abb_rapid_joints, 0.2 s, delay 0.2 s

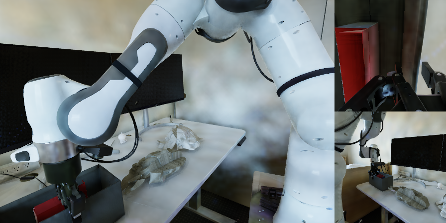R joints -8 28 38 -114 -23 135 -31, 528 284 103, -1 0 -100, -97 25 1, 35. Camera 133 511 458, 44 -86 -24, -89 -45 -4
MoveAbsJ [-8.3,27.8,38.4,-114.5,-23.1,134.9,-31.0], vmax, fine, tool0;
g_MoveTo 34.8;

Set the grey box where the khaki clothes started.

MoveAbsJ [-8.7,27.0,38.8,-114.5,-22.7,134.7,-31.8], vmax, fine, tool0;
g_MoveTo 39.5;
